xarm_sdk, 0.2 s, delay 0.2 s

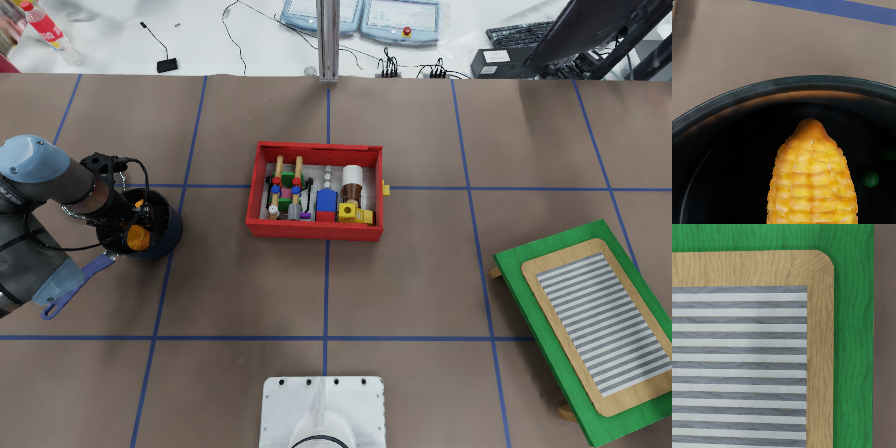R 265 -674 252, -3 8 -100, 30 -95 -8, 43. L 459 449 56, -1 0 -100, 17 -99 0, 35. Camera 188 -20 788, 36 -1 -93, 0 -100 1
right.set_servo_cartesian([265.2, -674.3, 252.0, -175.2, 0.1, 17.8])
right.set_gripper_position(420)
left.set_servo_cartesian([458.9, 449.1, 56.3, -179.9, 0.4, 9.7])
left.set_gripper_position(336)

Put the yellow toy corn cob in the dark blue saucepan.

right.set_servo_cartesian([265.3, -674.1, 252.2, -175.1, 0.1, 17.8])
right.set_gripper_position(423)
left.set_servo_cartesian([458.1, 448.6, 43.9, -179.8, 0.5, 9.8])
left.set_gripper_position(3)
